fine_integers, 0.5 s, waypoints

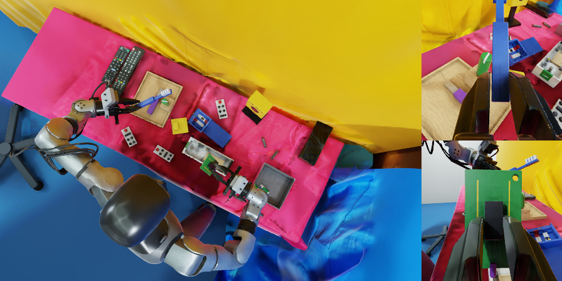R 227 -54 142, -8 99 9, 100 8 -2, 16. L 233 275 146, 71 -63 -32, -61 -77 15, 16. Camera 184 -74 1131, 11 8 -99, 62 -78 0
22702,-5363,14164,-10978,-11679,-11730,1574,23336,27511,14552,21274,-6139,14357,1565

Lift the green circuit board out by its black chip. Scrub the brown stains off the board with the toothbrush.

22704,-5374,14159,-10978,-11666,-11716,0,23395,30425,7239,26757,-512,13664,0
